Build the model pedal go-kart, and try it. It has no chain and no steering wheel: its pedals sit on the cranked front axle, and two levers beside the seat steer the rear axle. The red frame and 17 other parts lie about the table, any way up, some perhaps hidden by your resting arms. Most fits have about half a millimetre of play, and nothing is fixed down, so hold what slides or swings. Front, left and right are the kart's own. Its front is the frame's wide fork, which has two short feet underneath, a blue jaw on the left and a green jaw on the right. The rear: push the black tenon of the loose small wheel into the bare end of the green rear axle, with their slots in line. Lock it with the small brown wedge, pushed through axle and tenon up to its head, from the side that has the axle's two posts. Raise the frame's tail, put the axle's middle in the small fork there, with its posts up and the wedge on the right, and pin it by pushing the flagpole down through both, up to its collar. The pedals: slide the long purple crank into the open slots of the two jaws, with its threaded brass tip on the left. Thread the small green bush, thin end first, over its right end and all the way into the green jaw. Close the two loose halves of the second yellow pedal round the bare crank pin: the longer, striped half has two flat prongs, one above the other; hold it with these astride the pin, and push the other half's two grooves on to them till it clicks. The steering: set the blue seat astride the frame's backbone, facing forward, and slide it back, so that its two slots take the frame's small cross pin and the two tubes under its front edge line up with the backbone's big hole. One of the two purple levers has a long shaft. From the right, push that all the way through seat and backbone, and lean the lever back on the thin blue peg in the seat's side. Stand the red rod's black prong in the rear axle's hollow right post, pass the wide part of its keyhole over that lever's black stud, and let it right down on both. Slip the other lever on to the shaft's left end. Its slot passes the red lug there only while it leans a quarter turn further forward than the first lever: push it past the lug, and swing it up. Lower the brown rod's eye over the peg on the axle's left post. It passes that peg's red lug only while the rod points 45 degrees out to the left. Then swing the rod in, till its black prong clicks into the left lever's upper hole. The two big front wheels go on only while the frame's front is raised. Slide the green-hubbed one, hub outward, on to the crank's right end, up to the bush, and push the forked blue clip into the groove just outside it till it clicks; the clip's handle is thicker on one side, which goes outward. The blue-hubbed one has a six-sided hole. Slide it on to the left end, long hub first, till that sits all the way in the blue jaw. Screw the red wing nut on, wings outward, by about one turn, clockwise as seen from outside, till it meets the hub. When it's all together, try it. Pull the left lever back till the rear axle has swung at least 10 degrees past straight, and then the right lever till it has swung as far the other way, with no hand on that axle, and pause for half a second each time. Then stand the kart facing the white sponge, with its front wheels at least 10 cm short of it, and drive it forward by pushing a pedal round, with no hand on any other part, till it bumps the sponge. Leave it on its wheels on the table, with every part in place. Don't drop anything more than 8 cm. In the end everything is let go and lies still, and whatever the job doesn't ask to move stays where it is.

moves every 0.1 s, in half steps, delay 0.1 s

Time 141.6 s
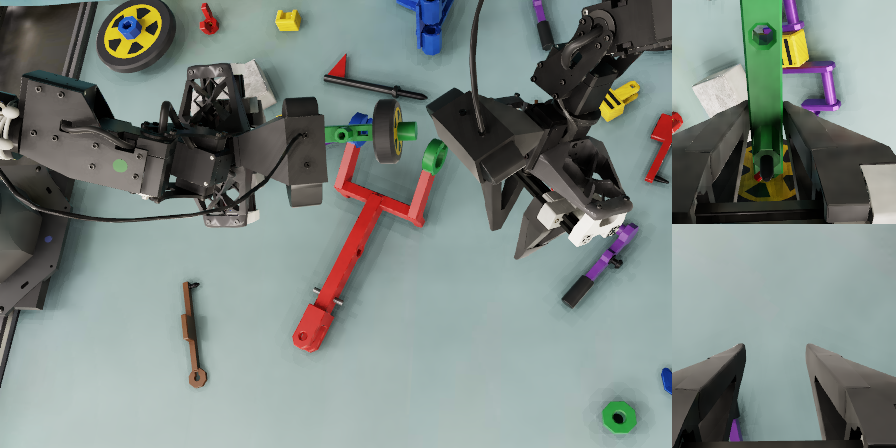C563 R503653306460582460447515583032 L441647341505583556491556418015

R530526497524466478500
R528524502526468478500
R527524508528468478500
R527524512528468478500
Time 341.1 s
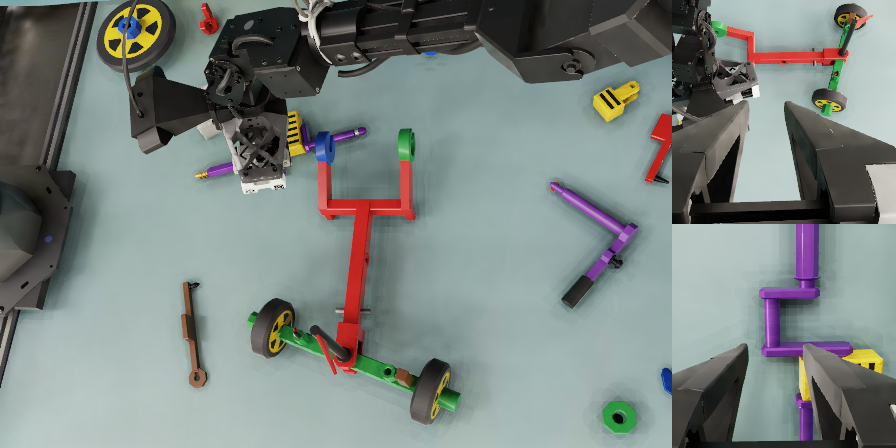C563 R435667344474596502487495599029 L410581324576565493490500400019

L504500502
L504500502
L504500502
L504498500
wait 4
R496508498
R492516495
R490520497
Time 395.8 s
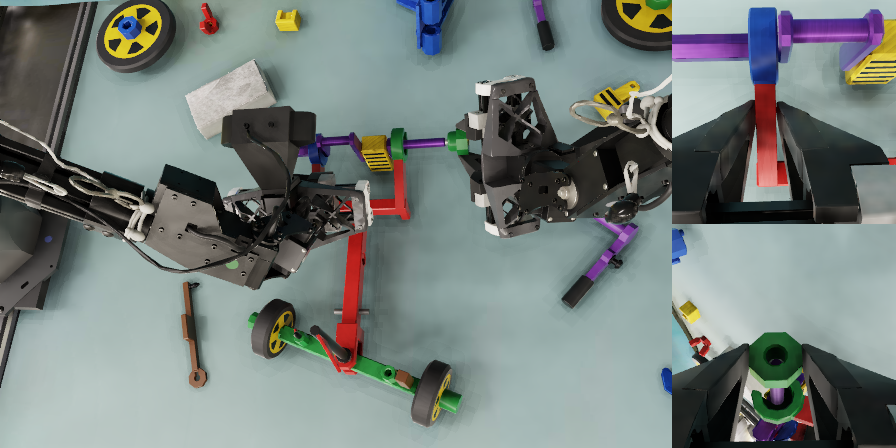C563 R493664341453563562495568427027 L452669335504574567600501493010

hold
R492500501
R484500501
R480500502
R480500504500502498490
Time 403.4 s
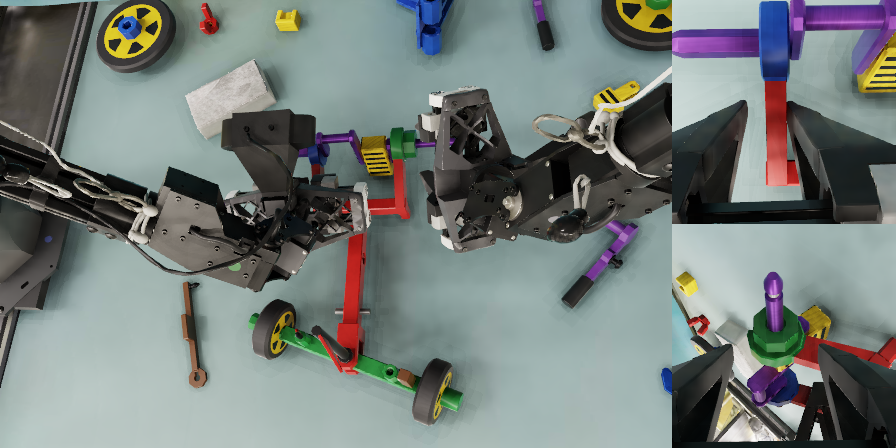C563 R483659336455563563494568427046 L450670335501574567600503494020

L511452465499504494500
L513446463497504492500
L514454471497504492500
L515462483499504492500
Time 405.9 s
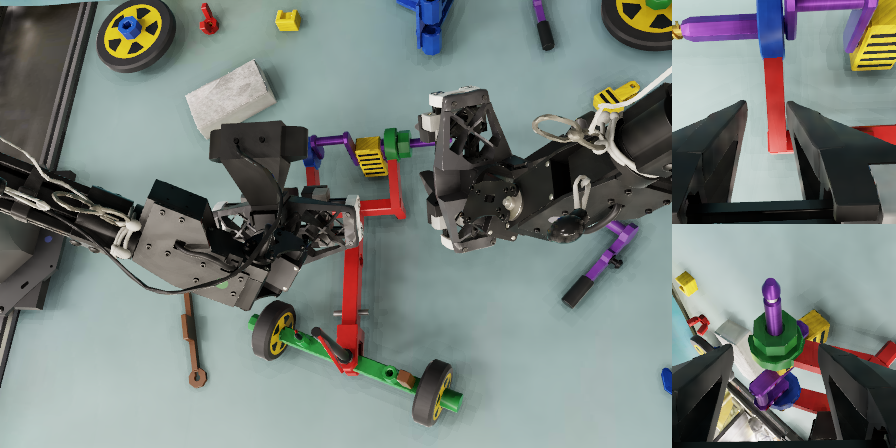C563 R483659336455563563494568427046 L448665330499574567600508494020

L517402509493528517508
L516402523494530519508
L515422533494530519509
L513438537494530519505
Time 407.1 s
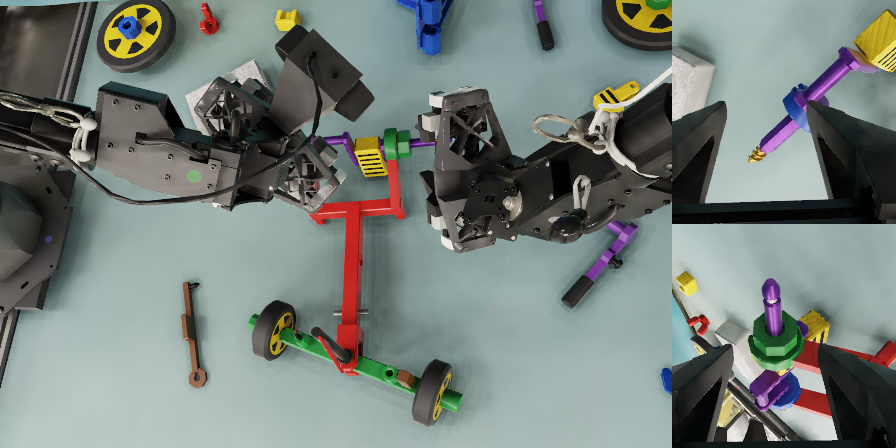C563 R483659336455563563494568427046 L450650344498578562561550438043

L501486534496534518500
L503486534496536518500
L503486534498536518500
L503486534498536518500
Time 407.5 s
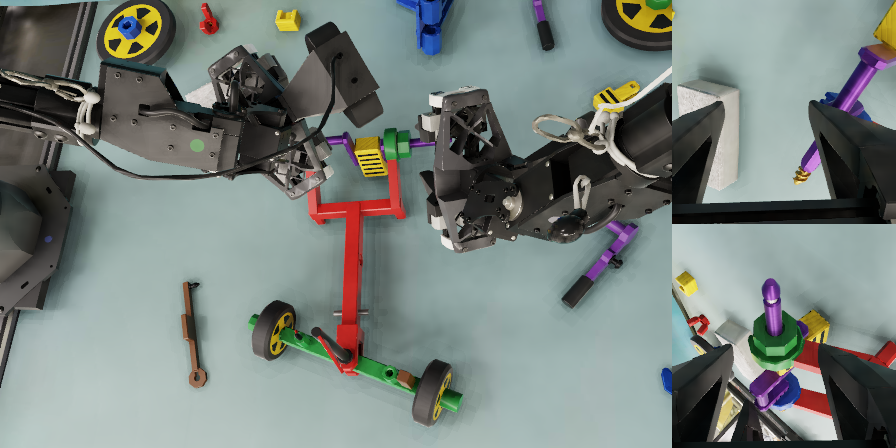C563 R483659336455563563494568427046 L449652350499580560536557426045

L503484536498536518500
L503486536498536518500
L501486536498534518500
L501486536497536516500
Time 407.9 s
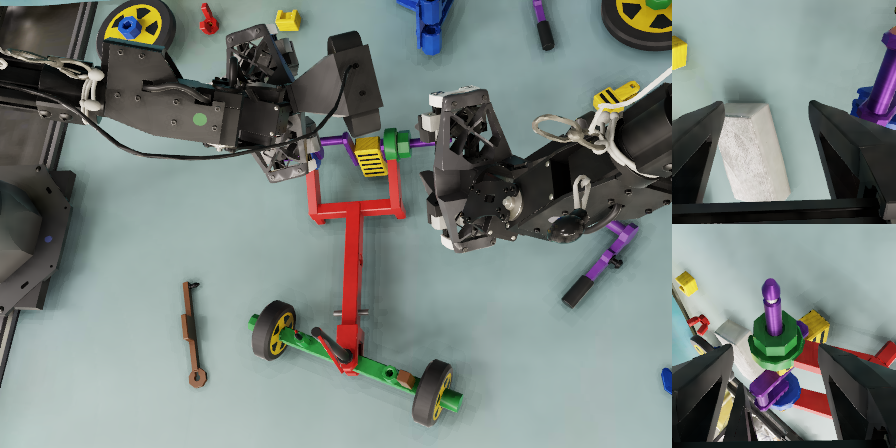C563 R483659336455563563494568427046 L448654356499581559508559419045

L501484534497536516500
L501484534497536516500
L499484534497536516500
L499484534497536516500
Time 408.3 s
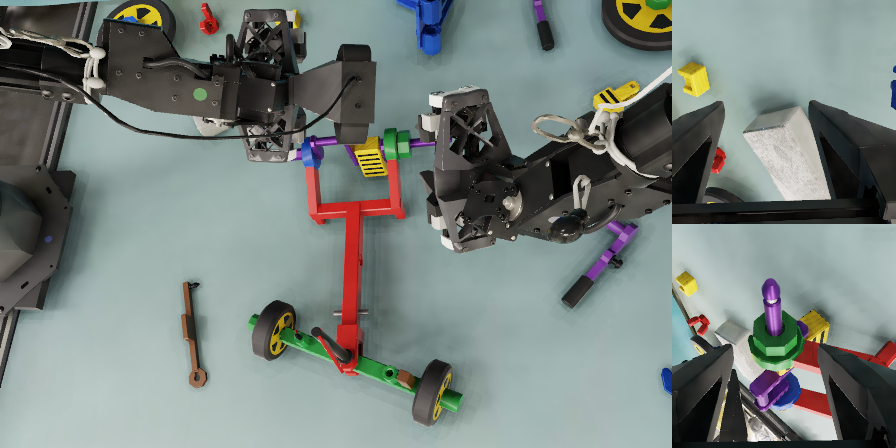C563 R483659336455563563494568427046 L447656362499582557479556420045

L499486534497536516500
L499486532497536516500
L499486530497538516500
L499486532499538514500
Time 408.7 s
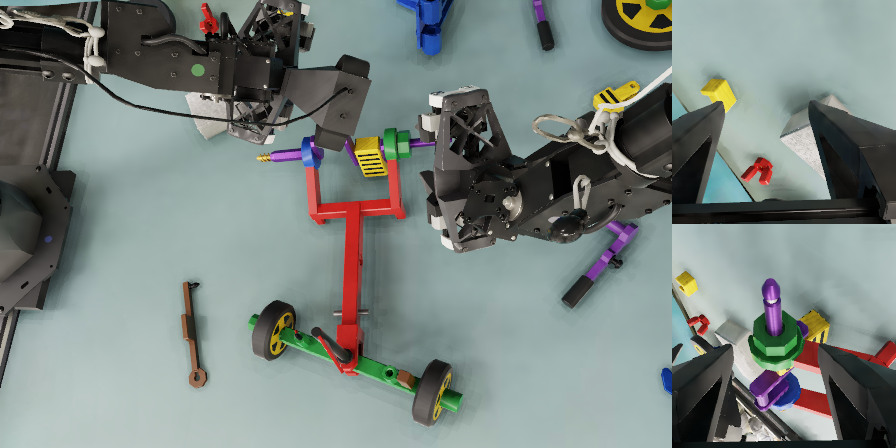C563 R483659336455563563494568427046 L445657368500583556452549427045

R505490492 L499486530499538514500
R513482483 L495486533499536516500
R519478490497512506500 L497484532499536514500
R524478504493522511500 L497486532499538514500
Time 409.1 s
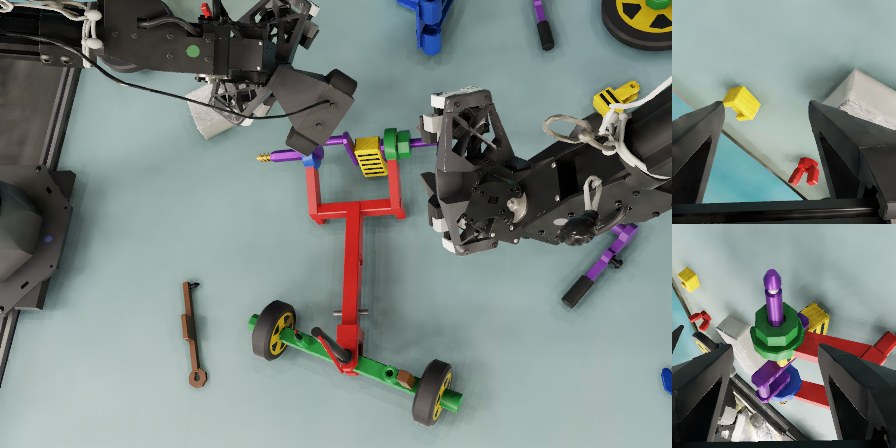C563 R484657335455563563493568427046 L444659373501584554429539441045

R526482520491532515500 L495486531499538514500
R526486528489538517500 L495486531499538516500
R525488532489540517500 L494486529499538514500
R523486536490542519500 L494486529499538514500
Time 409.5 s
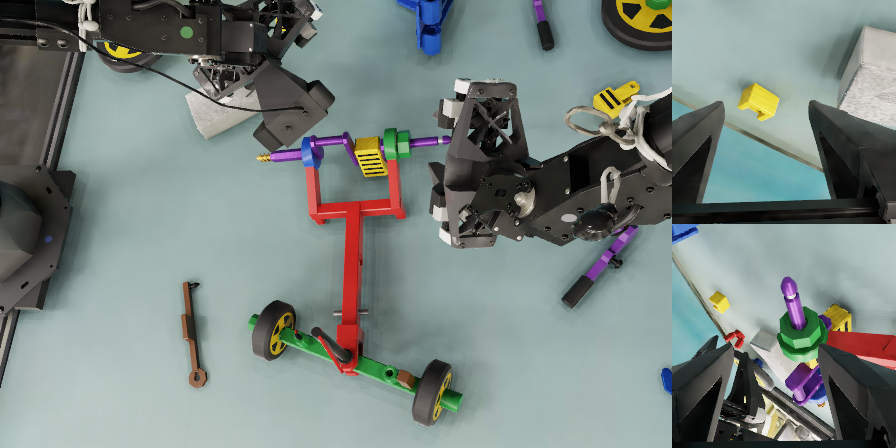C563 R488654337460563567474562426046 L441660379502585553412527461045

R519484538490542521500 L492486529501538514500
R519484538490542521500 L492486529501538514500
R519486538488542521500 L492488529501538514500
R519486536490542521500 L490488529501538514500
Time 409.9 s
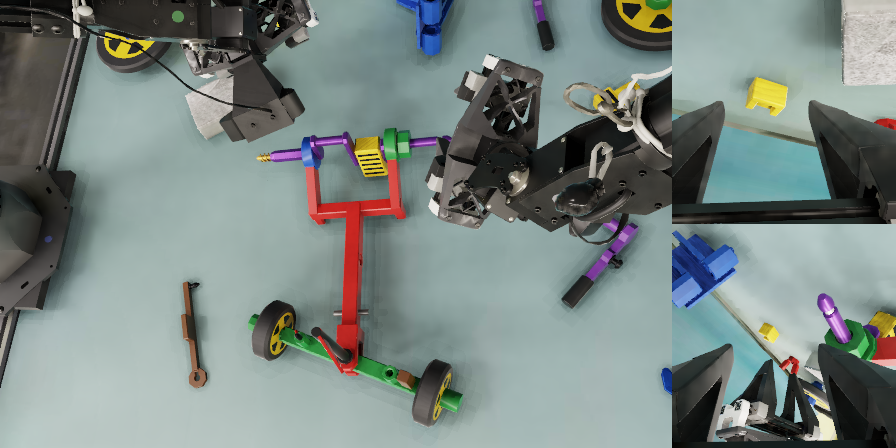C563 R492652342470564571450553431046 L439662384504586552402514484045

R521486534490542523500 L490488529501536514500
R521486532490542521500 L492488527501536514500
R523488532490542521500 L494492527503532510500
R525488530492544521500 L496498526503528508500
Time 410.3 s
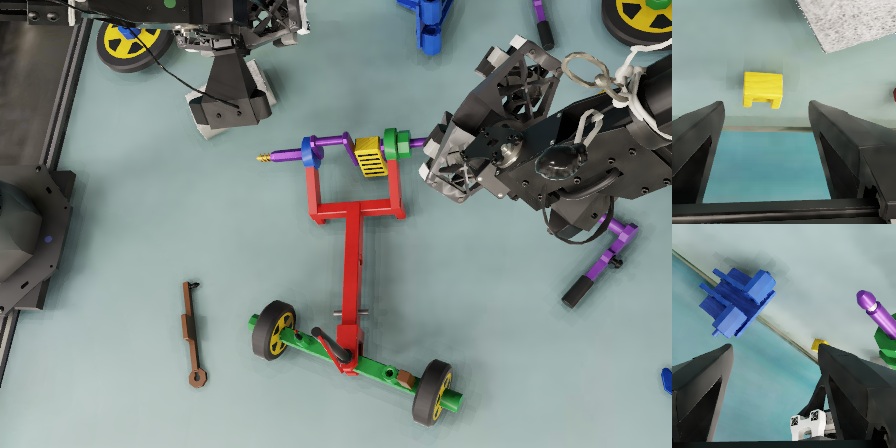C563 R496651347479565573429542443046 L436663389505586551400502508045

R524490528492544521500 L502506526502516502500
R524492526492542521500 L506514524502508500500
R524494524492542521500 L505512516
R526494522490544521500 L505502508
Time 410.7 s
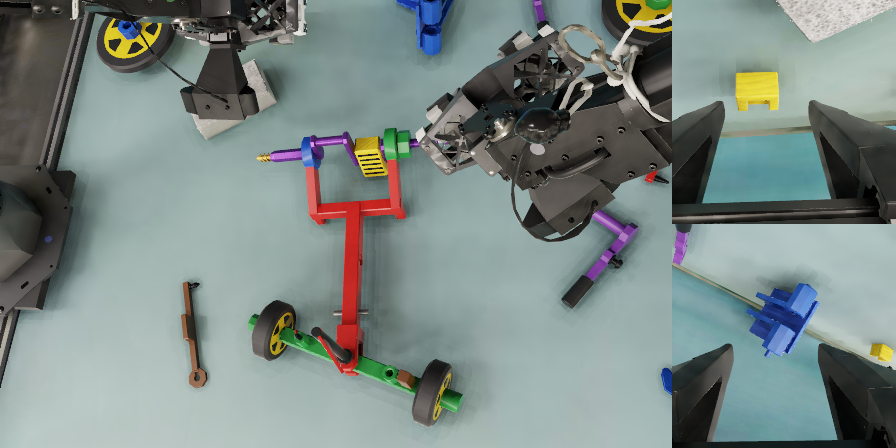C563 R501650350490567573413530460046 L435666393507586551401498517045

R526496520490544519500 L506492503
R526496520492544519500 L506490503
R526498518492544519500 L506492501
R525500514492544519500 L506492501
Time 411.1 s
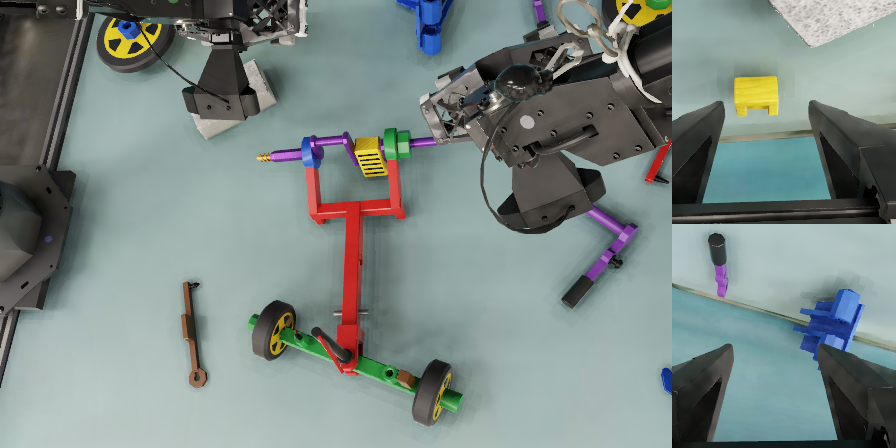C563 R506650353501571571403519482046 L435667393507586551402498517045

R527502512491546517500 L506492501
R527504510491546517500 L506490501
R527508508491546517500 L506492501
R525510506491546515500 L506492501
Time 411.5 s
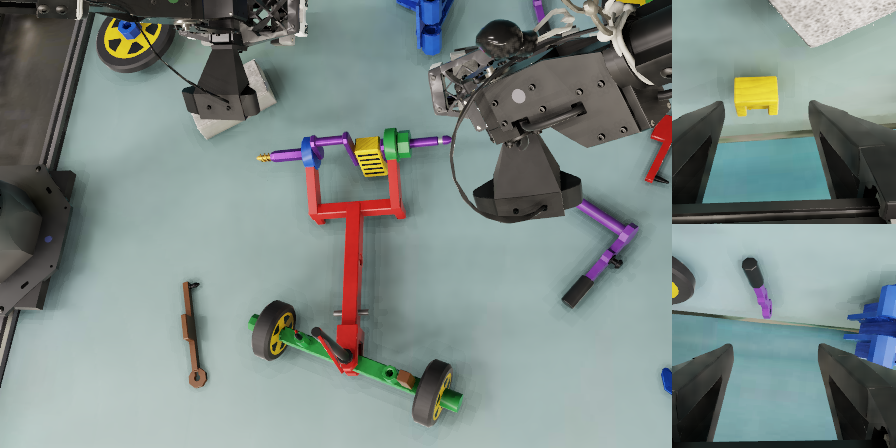C563 R511650353511575565401508507046 L435667393507586551402498517045

R524512504491546513500 L506490501
R524514502491546513500 L506492501
R524516500491546513500 L506492501
R524518500491546513500 L506492501
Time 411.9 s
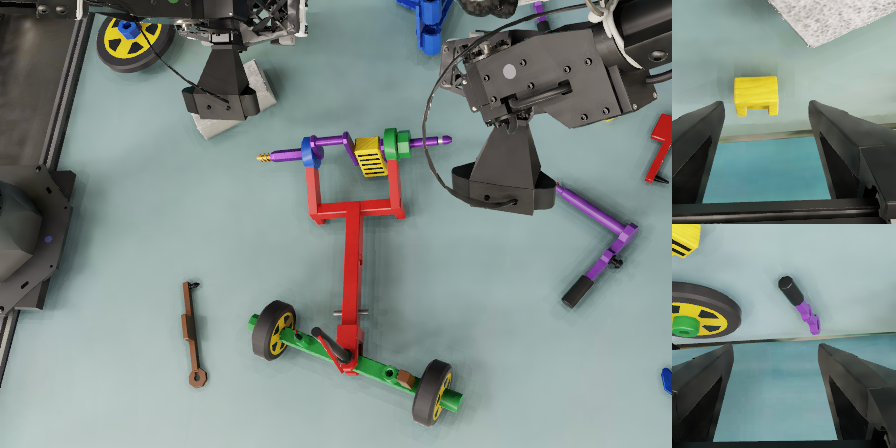C563 R515652353521579557405502532046 L435667393507586551402498517045

R524518496493546511500 L506492501
R522520494493546511500 L506492501
R521520492491546509500 L506492501
R519518490491548509500 L506492501
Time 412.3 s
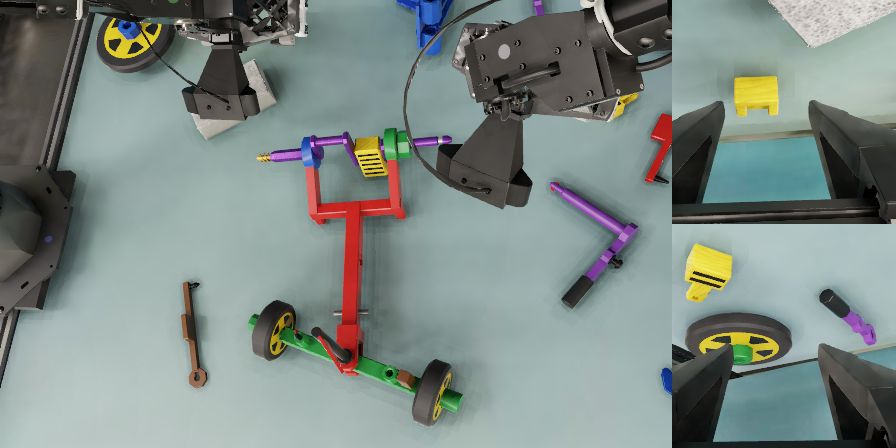C563 R520655351530583547417498556046 L435667393507586551402498517045

R519518490493548507500 L506492501
R517518487493548507500 L506492501
R515518487493546507500 L506492501
R513516489493546507500 L506492501
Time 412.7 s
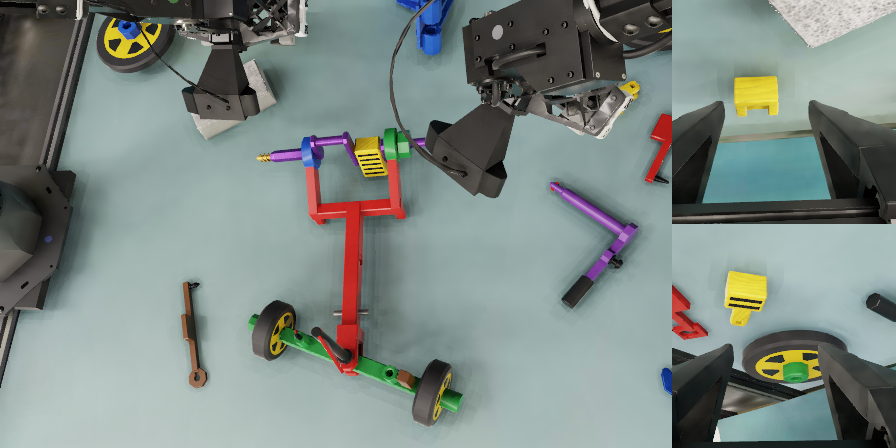C563 R524658349537586534435498576046 L435667393507586551402498518045

R513520491494540504500 L504492502
R512522495496532504500 L504492502
R508518497496522504500 L504492502
R508516501498514502500 L504492502
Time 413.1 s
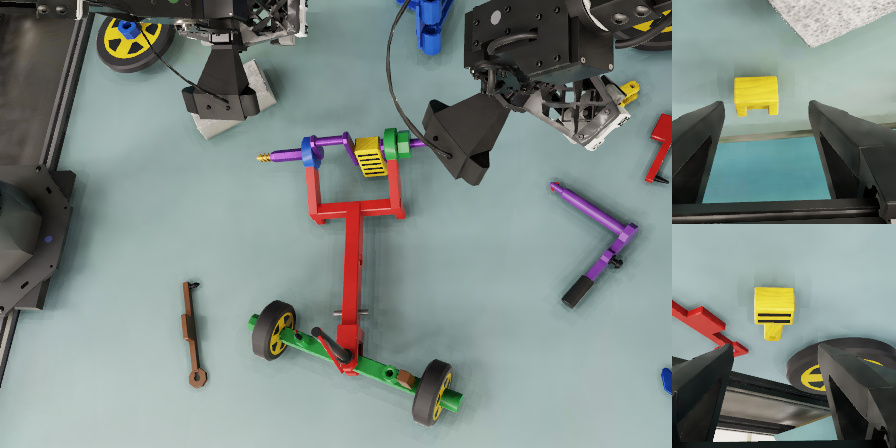C563 R526661347541588524451499587046 L435667393507586551402498518045

R510518503498510500500 L506492501
R512522503498506500500 L504492502
R514522503498506500500 L504492502
R514520503500506498500 L504492502
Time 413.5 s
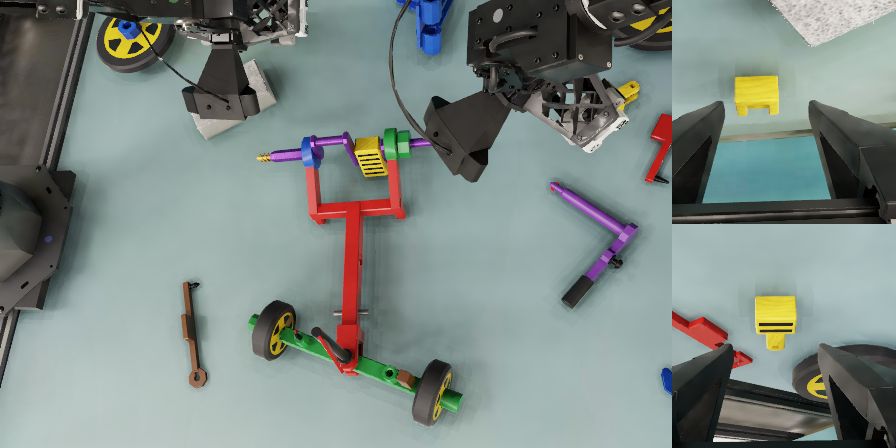C563 R526663347540589522454499589046 L435667393507586551402498518045

R510516503500506498500 L504492502
R508510501 L504492502
R508508501 L504496502
R508508501 L502496502
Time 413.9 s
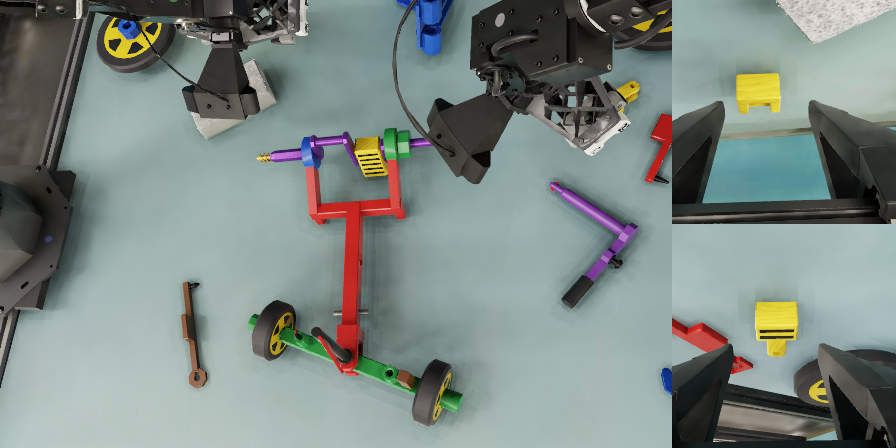C563 R527664347541589522454499589046 L436666393508586551402498518045

R508508501
R508506499498506498500
R508506499498506498500
R506504501
R504504502
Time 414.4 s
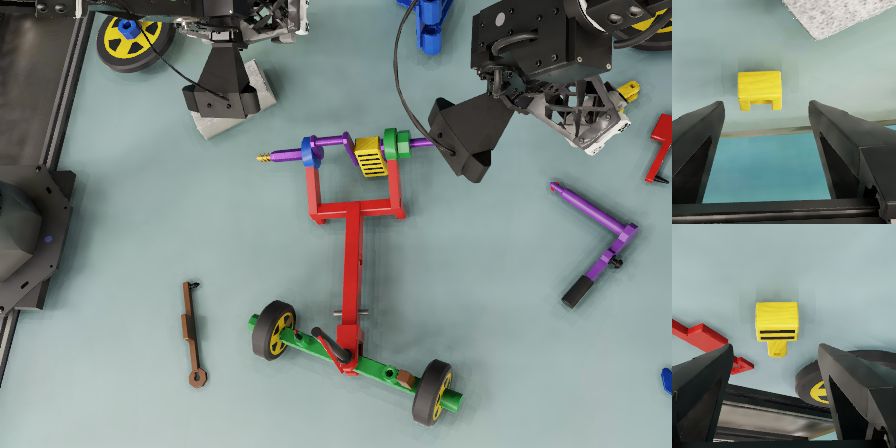C563 R527665348541589522455499589046 L436666393508586551402498518045

R504504502
R504504500
R504504500
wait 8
R504510502 L503506506496500500500
R508520503 L505514512492498499500
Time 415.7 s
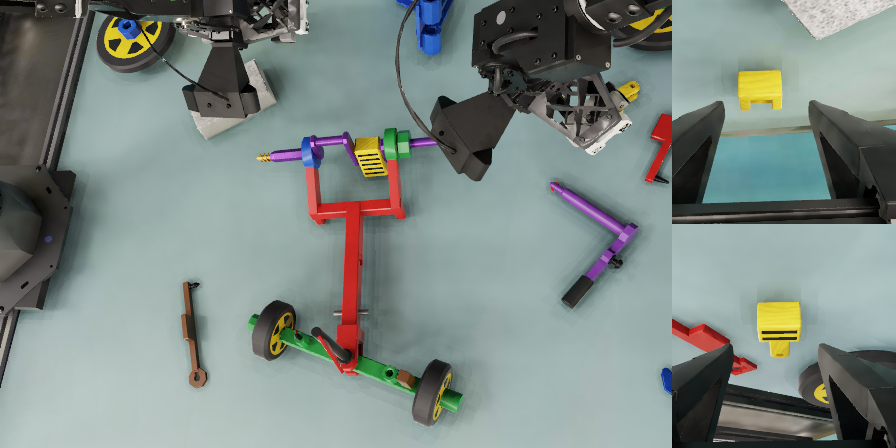C563 R528666348542588521456500590046 L436666394508586551402499518045

R506516503 L505512514494498499500
R506516503502498498500 L501518512492498501500
R504516506 L503522508492500503500
R504516504 L503522510492500501500
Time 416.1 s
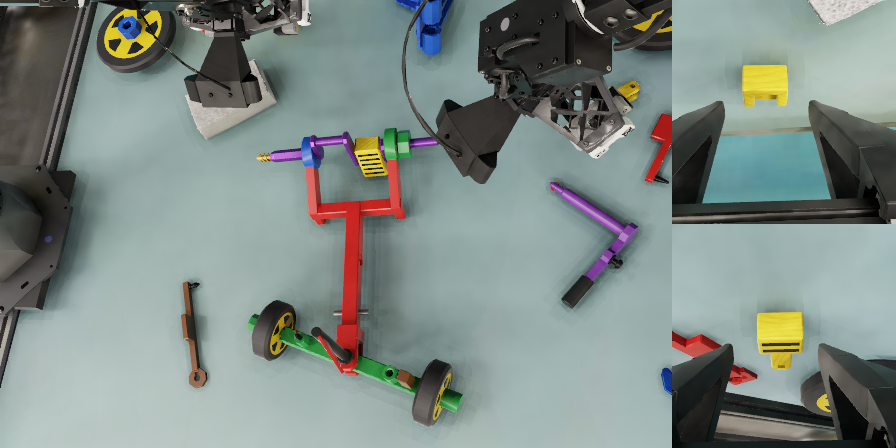C563 R529669348542588521456500590046 L437666396509587548402501518045

R502510504 L501518508
R504508504 L501518506
R506510503 L500522504
R506512503 L501524506
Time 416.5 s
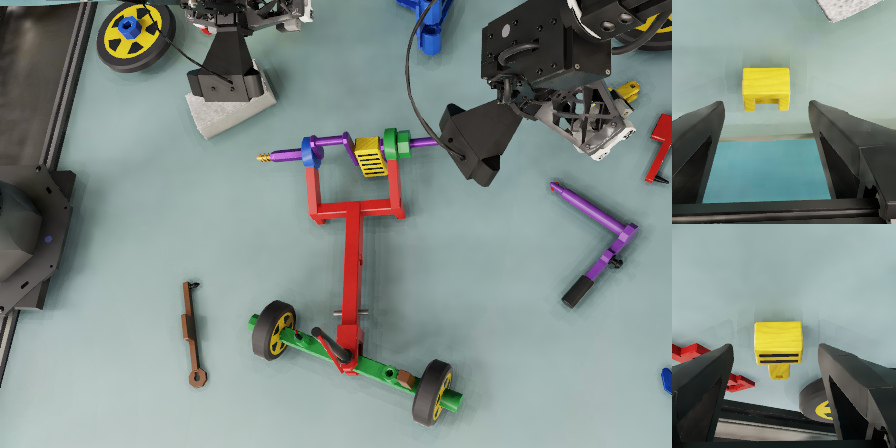C563 R530671349542588521456500590046 L438668397510588546402502518045

R506512503 L501524508
R504508502 L501518506
R504502502 L498514502
L496512500
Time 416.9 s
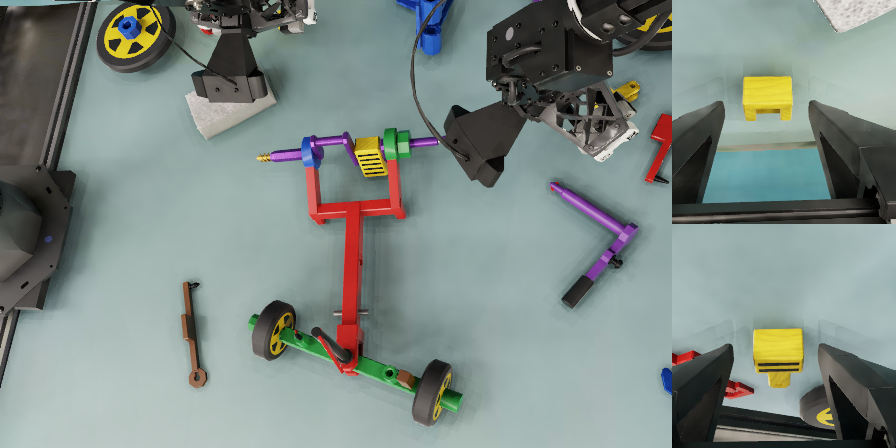C563 R530673349542588521456500590046 L438670398510589545402502518045

L498512500
L498512500
L498512500
L498512500
L498512500
L498508500
L498504500
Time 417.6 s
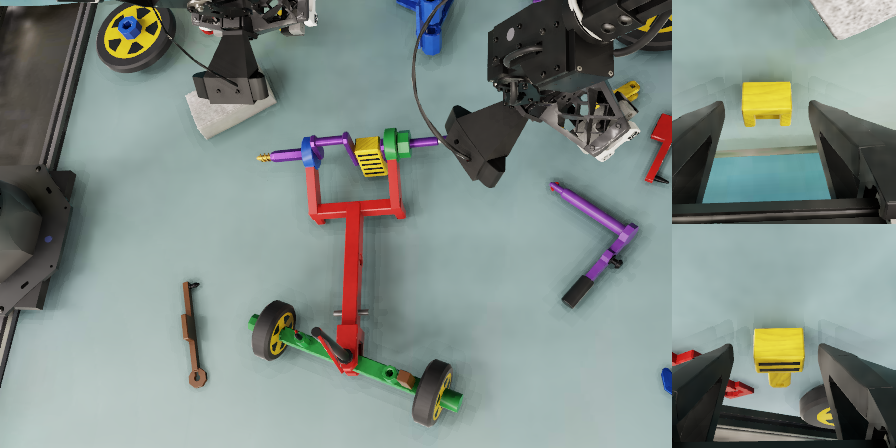C563 R531673349543588521456500590046 L438671398509589545402501518045

hold
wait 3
R500504502 L500504504
R502506502 L500508504
R504510502 L501510506
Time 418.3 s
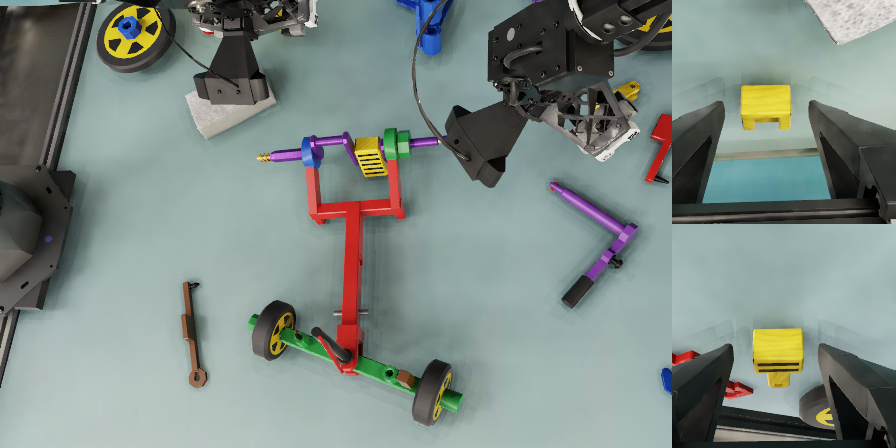C563 R531673349542588521456499590046 L438671398509589545402501518045

R506512501 L501510506
R506512501 L502510504
R508512499 L503506506
R508512499 L502506504
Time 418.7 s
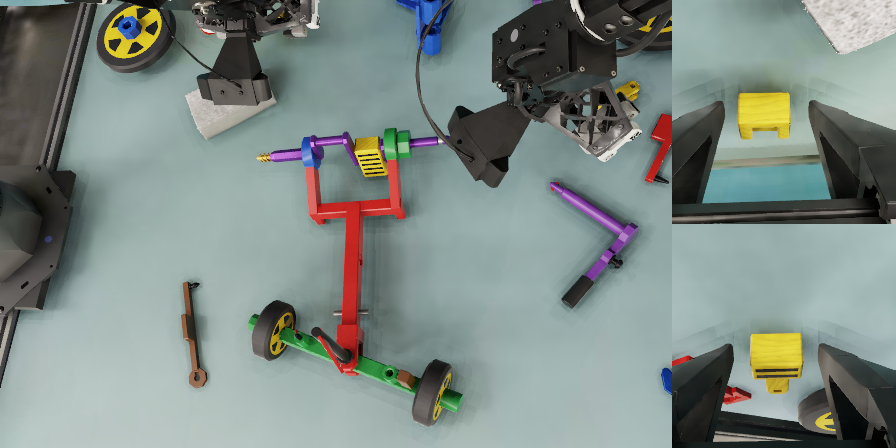C563 R531674350542588522455499590046 L438673399509589545402501518045

R506512499 L502506504
R504508502 L502504502
R504506500
R504506500
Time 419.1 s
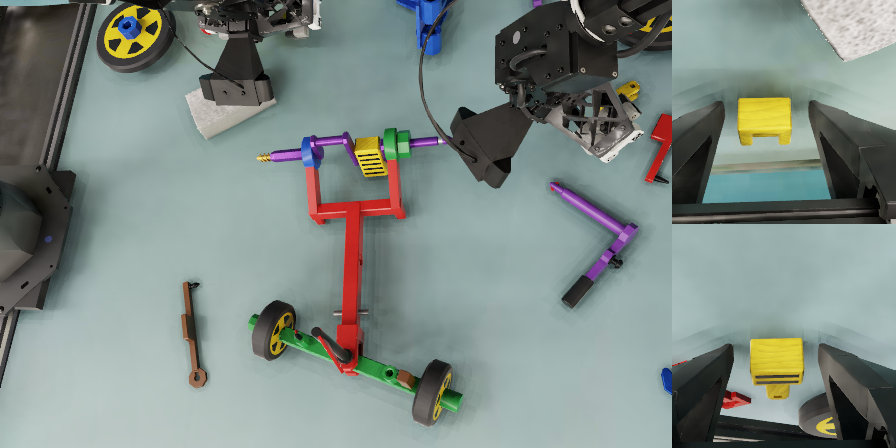C563 R532675350542588522456499590046 L438674399509589545402501518045

R504504500
R504504498
R502504498
R502504498
R502504498
R502504498
R502504498
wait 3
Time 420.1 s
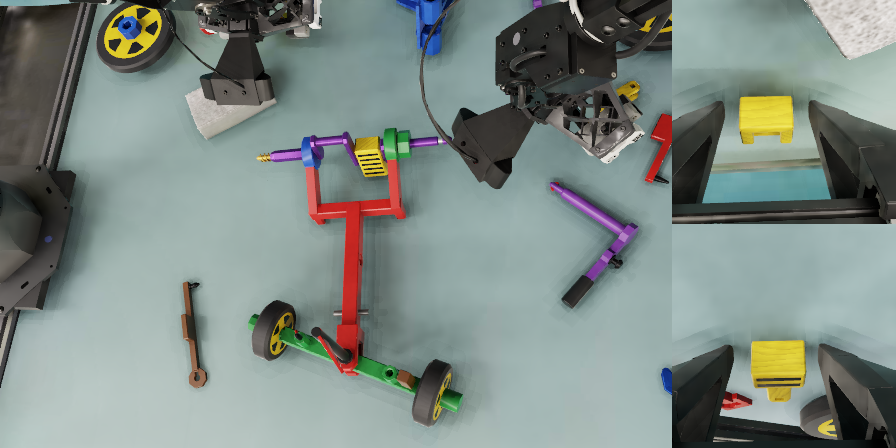C563 R532676350542588521456499590046 L438674399509589545402501518045

R500500500500500500470 L500500500500500502470
R500500500502500500470 L500502500500500502470
R500500500500500500482 L498502500500500500481
R500500500500498500490 L498500500500500500489
